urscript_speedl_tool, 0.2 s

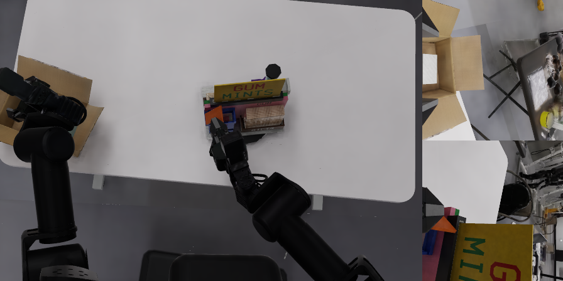R 12 1230 326, -33 42 85, 93 1 36, 0. L -475 1195 387, -68 66 32, 43 0 90, 73. Camera 1420, 0 97 23, 100 0 0

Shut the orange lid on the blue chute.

speedl(in_tool([-0.096, 0.099, 0.016, 0.00, 0.00, 0.00]), a=5) # right
rq_move(255) # right
speedl(in_tool([0.000, 0.000, 0.000, 0.00, 0.00, 0.00]), a=5) # left
rq_move(79) # left
